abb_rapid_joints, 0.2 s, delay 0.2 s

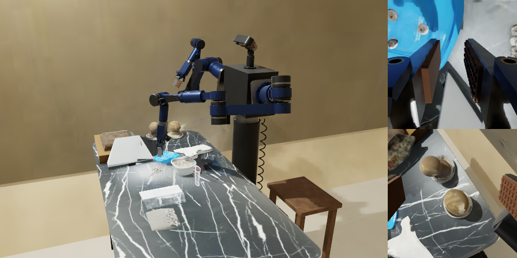R joints -86 72 149 -99 147 46, 233 -503 325, 55 1 -83, -51 -78 -35, 74. L joints -4 106 -24 80 -74 -26, 468 -44 58, 10 -4 -99, 47 88 2, 20. Camera 894 1678 847, -32 -88 -34, -94 34 0
T_ROB_R: MoveAbsJ [-85.8,72.1,148.6,-98.7,146.9,45.7], vmax, fine, tool0;
T_ROB_R: g_MoveTo 74.5;
T_ROB_L: MoveAbsJ [-4.2,105.7,-24.4,80.5,-73.9,-26.2], vmax, fine, tool0;
T_ROB_L: g_MoveTo 20.1;

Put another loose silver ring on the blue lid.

T_ROB_L: MoveAbsJ [-0.8,104.5,-11.8,76.3,-73.7,-1.4], vmax, fine, tool0;
T_ROB_L: g_MoveTo 20.7;
